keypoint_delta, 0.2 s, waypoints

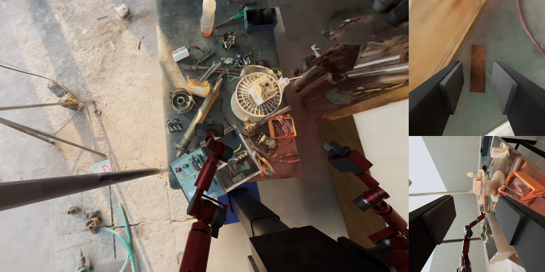R 589 789 57, -64 14 75, 9 99 -11, 51. L 29 981 198, 1 87 50, 100 0 -3, 33. Camera 1009, 0 99 13, 100 0 0

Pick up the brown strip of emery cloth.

R500500500500505499500496501 L501501500495500501504500500
